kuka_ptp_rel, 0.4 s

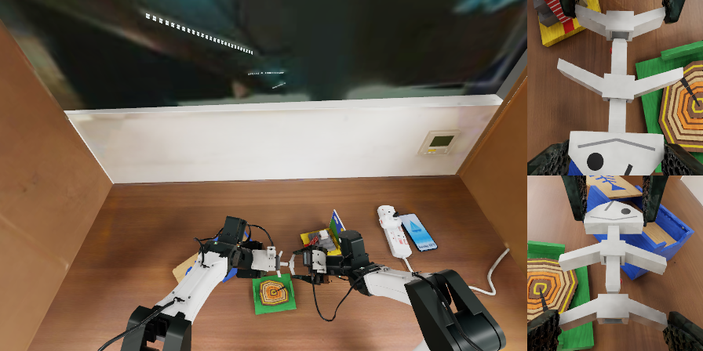R joints 16 96 36 21 -54 -55, 300 -15 108, 19 91 -37, 94 -6 34, 61. L joints -15 85 54 -34 27 79, 302 91 121, 25 -54 -80, -94 7 -34, 51. Camera -49 68 882, 69 2 -72, 0 -100 -3

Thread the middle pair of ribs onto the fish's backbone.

R: PTP_REL {A1 1.58, A2 0.08, A3 0.11, A4 1.36, A5 1.20, A6 1.62}
R: GRIP(50.1)
L: GRIP(40.6)
